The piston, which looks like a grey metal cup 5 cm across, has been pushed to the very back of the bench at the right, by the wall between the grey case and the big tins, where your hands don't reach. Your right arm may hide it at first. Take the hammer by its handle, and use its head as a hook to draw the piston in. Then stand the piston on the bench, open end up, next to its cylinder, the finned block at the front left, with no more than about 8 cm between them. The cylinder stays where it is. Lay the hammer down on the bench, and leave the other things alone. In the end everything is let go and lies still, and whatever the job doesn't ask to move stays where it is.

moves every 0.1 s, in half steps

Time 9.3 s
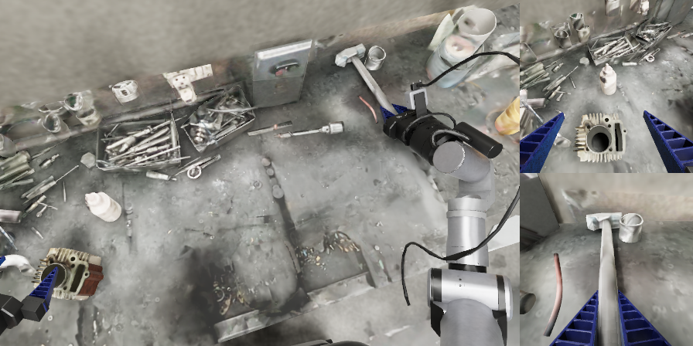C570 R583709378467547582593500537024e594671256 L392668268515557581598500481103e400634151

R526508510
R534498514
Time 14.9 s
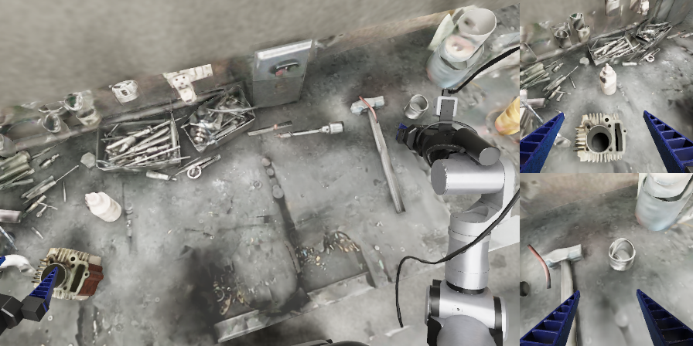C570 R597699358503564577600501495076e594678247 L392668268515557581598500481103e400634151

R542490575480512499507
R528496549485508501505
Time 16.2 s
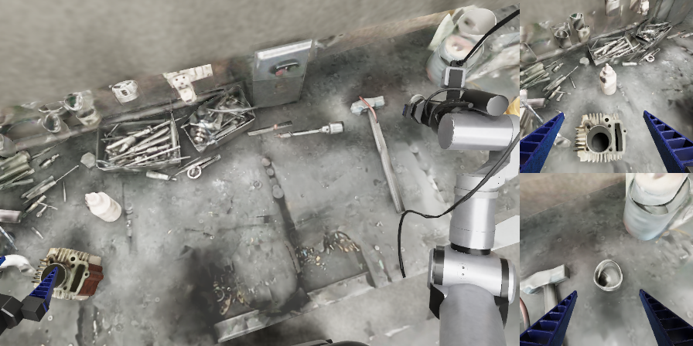C570 R604698371508572569599500488084e592664263 L392668268515557581598500481103e400634151

R502536519
R502560527
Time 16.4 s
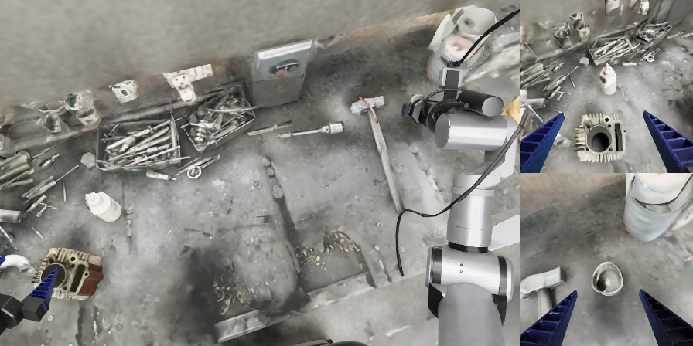C570 R604701373508571569599500488084e592664264 L392668268515557581598500481103e400634151

R502570535
R500556527
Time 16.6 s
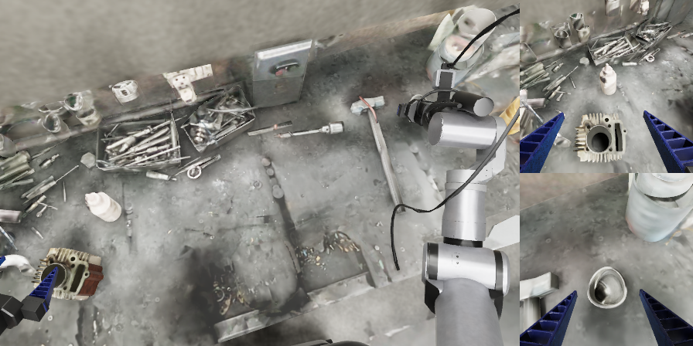C570 R605708377508571570599500488084e590663266 L392668268515557581598500481103e400634151

R500534518
R500514510500500500460
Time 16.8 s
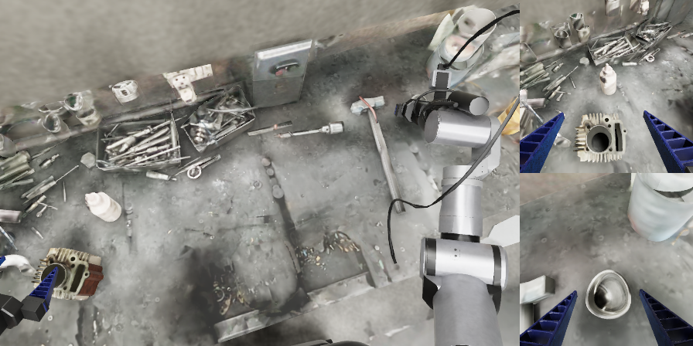C570 R605712379508572569599500488077e588661268 L392668268515557581598500481103e400634151

R500506502500500500460
R500502500500500500460
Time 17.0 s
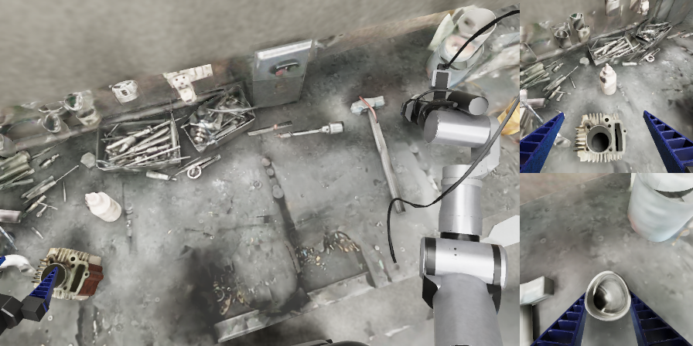C570 R605712379508571569599500488051e588661268 L392668268515557581598500481103e400634151

R498502500498500502460
R498502498498500502460
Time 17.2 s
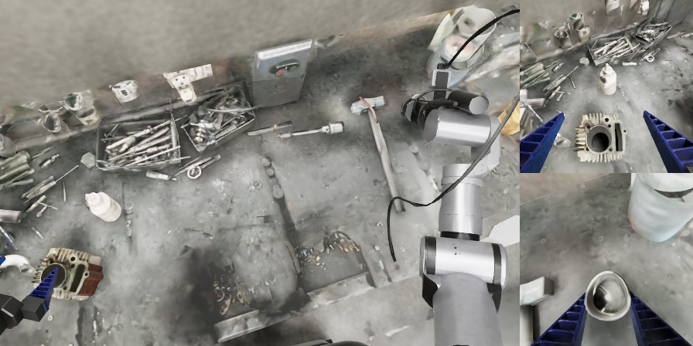C570 R605712379508572569599500488050e588660269 L392668268515557581598500481103e400634151

R498502498500500500460
R500502500500500500460
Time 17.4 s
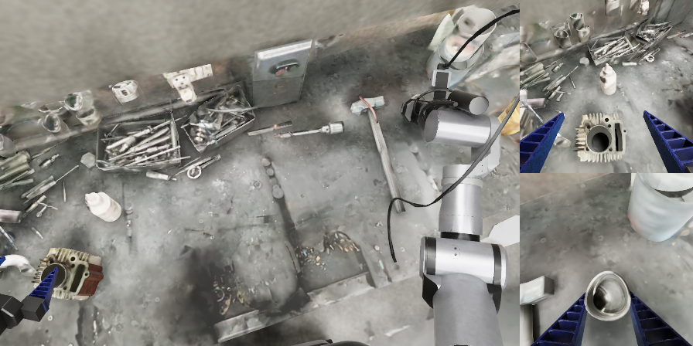C570 R605712379508572569599500488050e588661268 L392668268515557581598500481103e400634151

hold
hold
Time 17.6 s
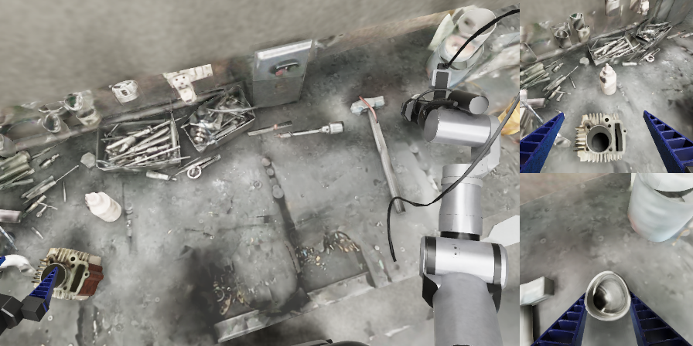C570 R605712379508572569599500488050e588660269 L392668268515557581598500481103e400634151

hold
hold
R497486493500496500490 L504500501
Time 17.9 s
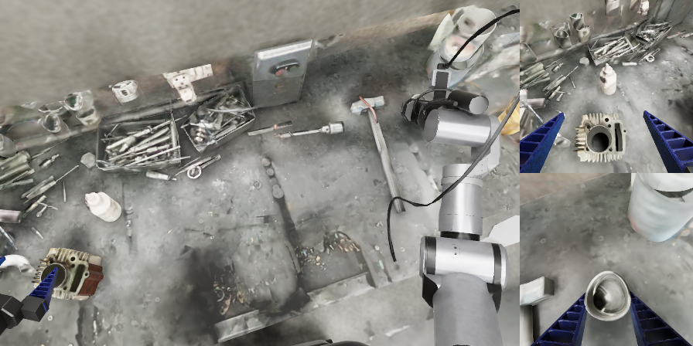C570 R604712379508572569599500489050e588661268 L392668268515557581598499482103e400634151

R495470487 L505502503498502502500
R490436473502490500490 L515504507495506503500
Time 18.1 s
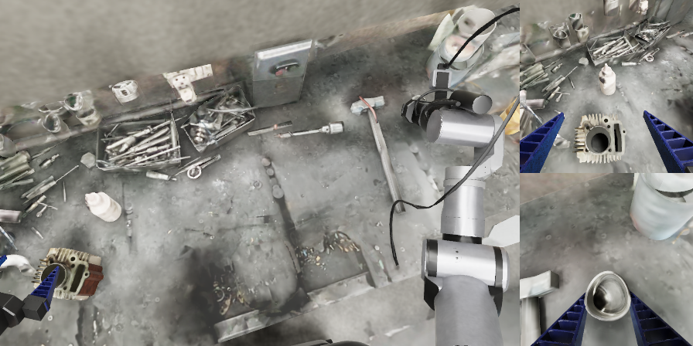C570 R603708376505573568600500492050e590662267 L393668269516558580598500480103e400633152

R480410463502484500490 L521506509495508503500
R461424448504480499490 L530508511493510505500
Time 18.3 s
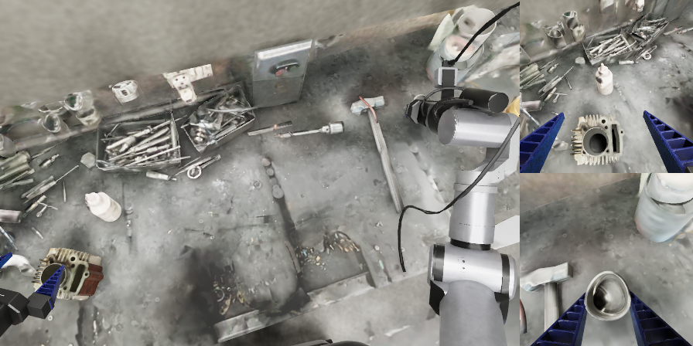C570 R600700371501573569600501498050e593664264 L395668270518560578597501478103e398632153

R437448436504476499490 L535508516490512506500
R419478424502474498490 L543510520488516508495
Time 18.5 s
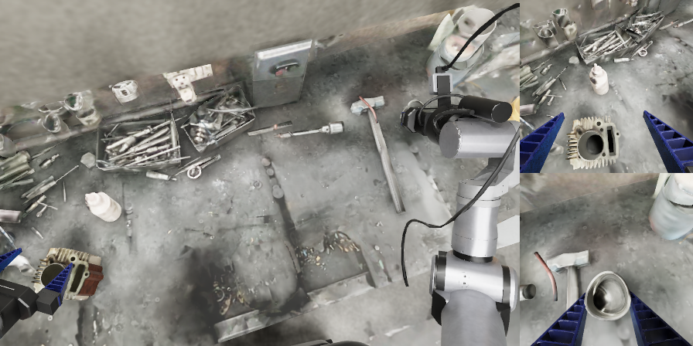C570 R595697366496573568600501505050e594667260 L398669271519562576597502474103e397630155

R411482424504474499490 L547510521488518508495
R405490421502474500490 L550510522488518508495
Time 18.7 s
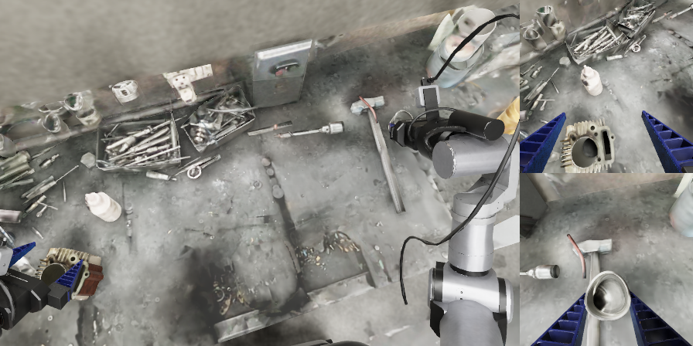C570 R583695355488572568598500517050e594673254 L404670274523567571594503467099e394625161

R407490423502472500490 L550512522486518507500
R404494425502472498490 L550512522488518509500
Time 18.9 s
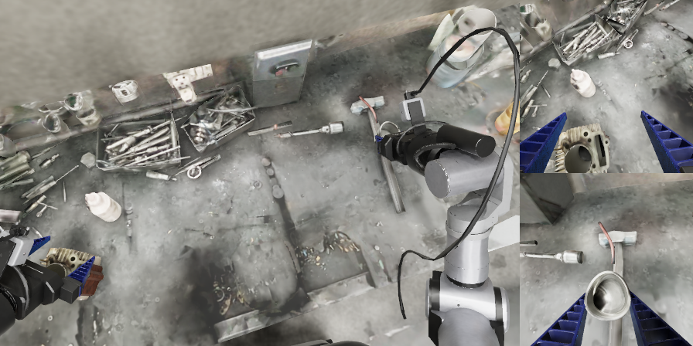C570 R573695347481572566596500527050e594676250 L409672276525571566592504460097e392621167

R402496428502472498490 L548510521488516508500
R396498433502470500490 L550510522488518508500
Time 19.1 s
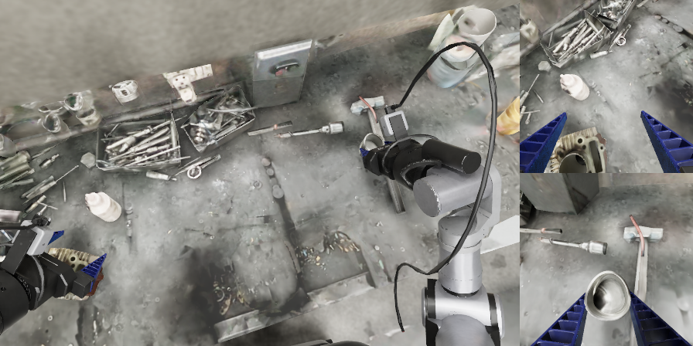C570 R565695341476572565594500535050e593678248 L413673278526574562590505456097e390618171

R395502437502470500490e506508481 L550510522488518508500
R392506442500468500490e509502490 L546510523486516507494
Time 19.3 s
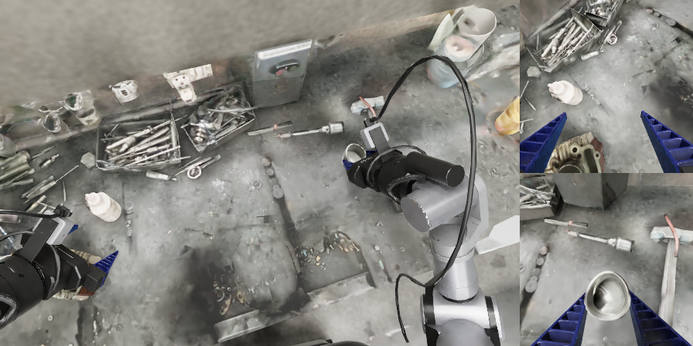C570 R553695335468572562589501545050e593679245 L419674280528577557586505450097e389613178

R391510446500468498490 L546510523486516507494
R388512452502468500490 L546510523488516508495
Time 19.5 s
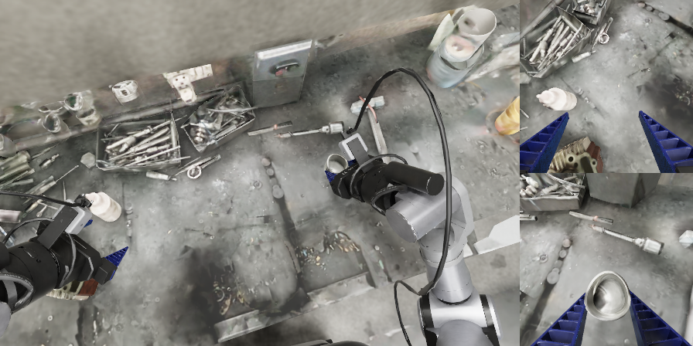C570 R539698327460573556582500558050e592680245 L425675283530582549582504443091e390606188

R383512455502466500490 L546510523488516508500
R383512457502466500490e480500516 L544510522488516508500
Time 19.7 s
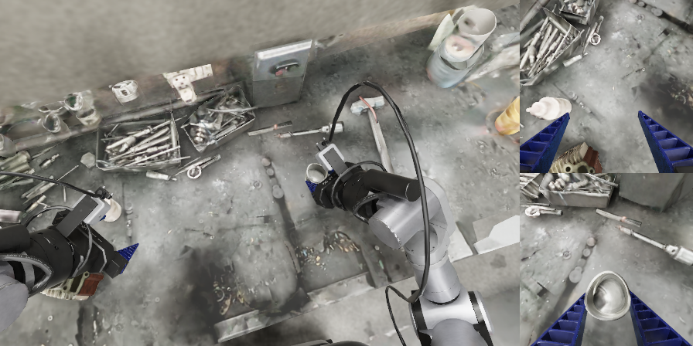C570 R527699323453572551574500568050e589681246 L430676286531585544578504438090e392600196

R380512458502466500490e477498519 L544510522488516508500
R385516457502468500490 L541510520488516508495
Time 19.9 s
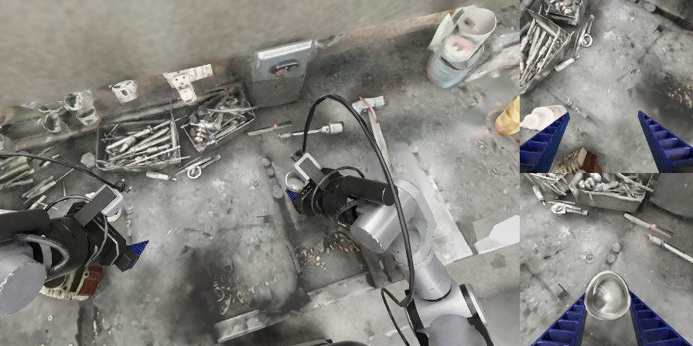C570 R515701318447572545565500576050e586681248 L435677288531587538574503433089e394596203

R383516457502468502490 L538508521490514508495
R385514457500468500490 L532508520490512506500
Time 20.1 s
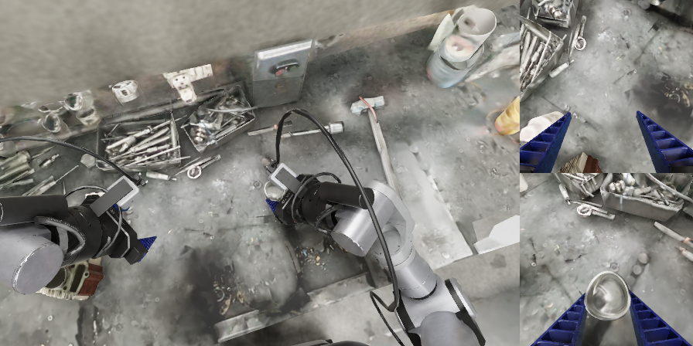C570 R505703314443572540558500582050e582682249 L438678289530589534571503430085e397593209

R386514460500468500490 L529508515490512506500
R405522468502472500490 L524506514493508505500
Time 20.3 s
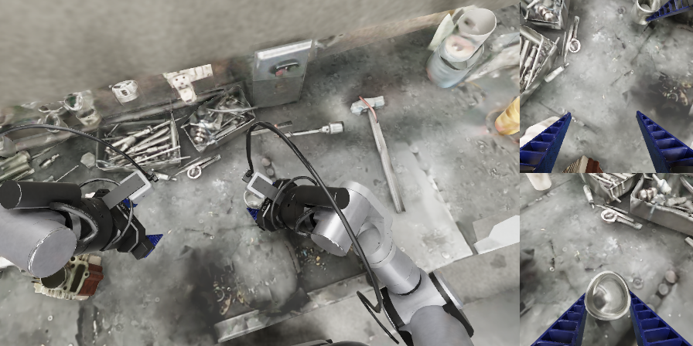C570 R493705310439572533547500588050e577682252 L442679291530591529568502427085e400592214

R424532474502478500490 L522504511495508503500
R448544486500486500490 L516504510495506503500
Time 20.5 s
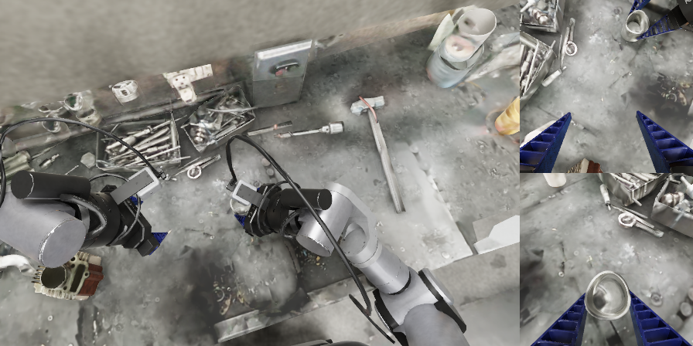C570 R484709306436572527538500592050e573683252 L444679292529592526565501424085e402591218

R465550492500492500490 L515504507495504503500
R482540498500496500490e504500499 L509502504
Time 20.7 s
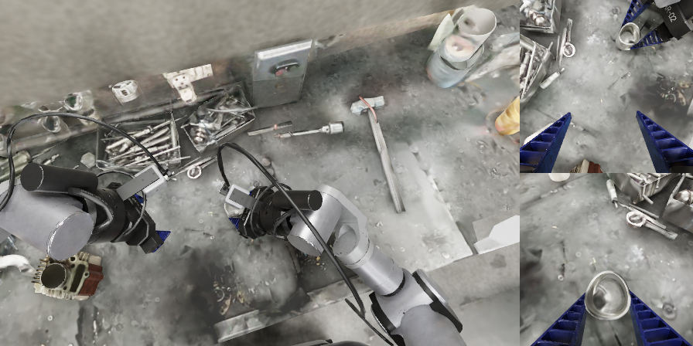C570 R481713306435572526537500593050e571683251 L446679293529592525565500424085e404590220

R487528495e509496504 L505502503498502500500
R495512503
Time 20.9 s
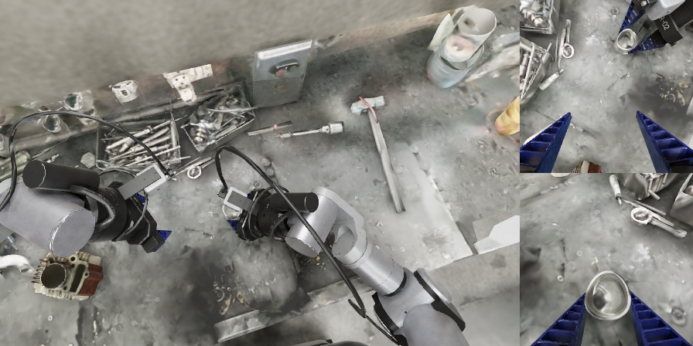C570 R480716305435572525536500593050e572683252 L446679293529593524564500423085e404590221

hold
hold
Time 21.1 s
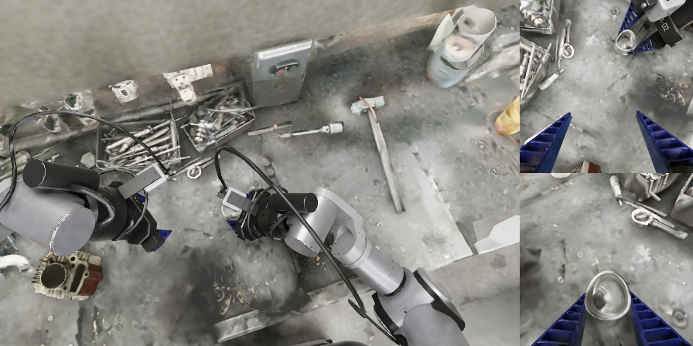C570 R479716305435572525535500594050e572683252 L446680293529593524564500423085e404590221

hold
R502502500500500500531
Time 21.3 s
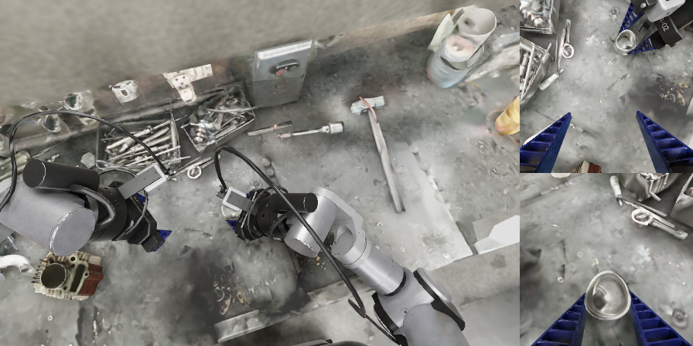C570 R479717305435572525535500594053e572683252 L446680293529593524564500423085e404590221

R502502500500498500531
R502500500500500500524
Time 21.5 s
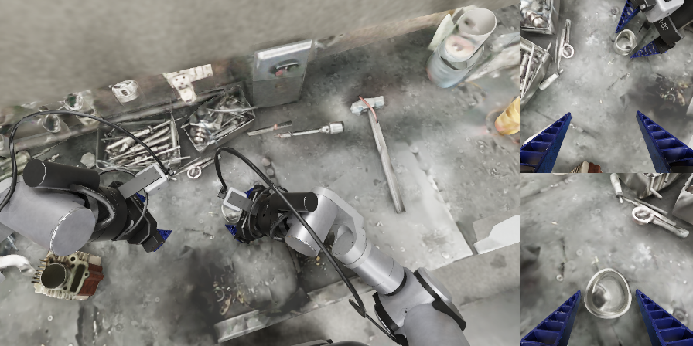C570 R480717305435572524535500594076e573683252 L446680293529593524564500423085e404590221

R500496502500500500506
R498496500
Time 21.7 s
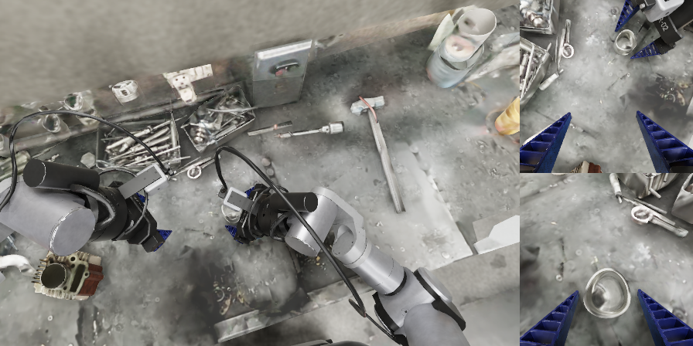C570 R480717305435572524535500594079e573683252 L446680293529593524564500423085e404590221

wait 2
R511484496
R522470493
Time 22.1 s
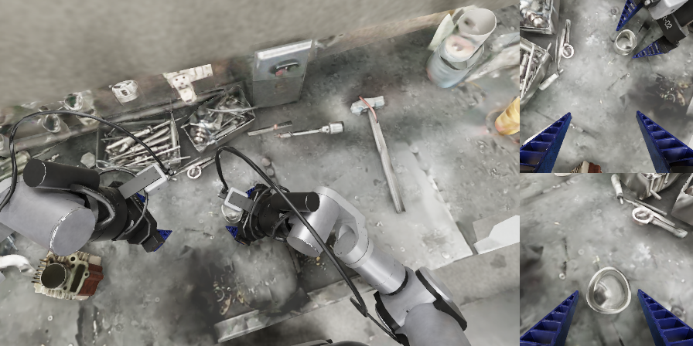C570 R480716305435572524535500594079e573682252 L446680293529593524564500423085e404590221

R548442488502504500500
R570422483502506502500
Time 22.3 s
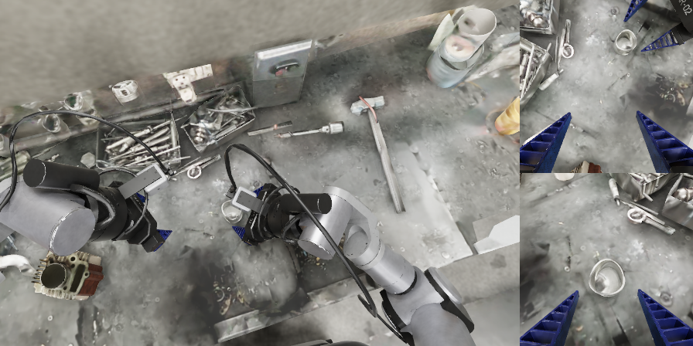C570 R487708303435572525536500593079e578681252 L446680293529593524564500423085e404590221

R593424499503518505500 L514510503
R610436513503530505500 L527518506
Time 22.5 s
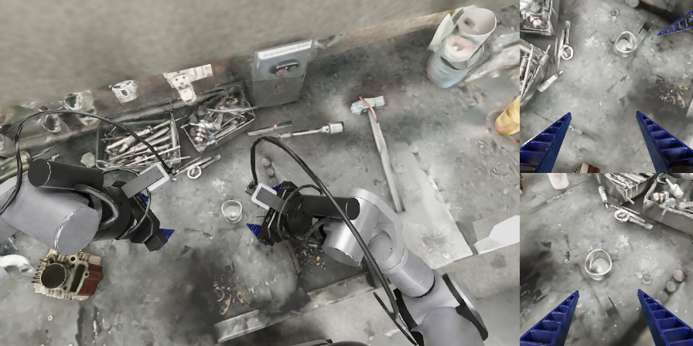C570 R498701304436571531544500590079e585681250 L448681294529593524564500423085e405590223

R616444514503534505500 L557540513
R615446518505536505500 L579560520
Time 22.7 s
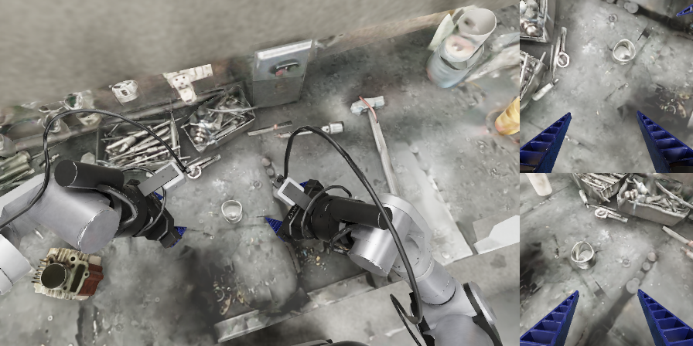C570 R510695305440569540555500583079e591680247 L455685296529592524564500423085e409590228

R597456514505530503500 L590570519
R581464512503524503500 L588568520
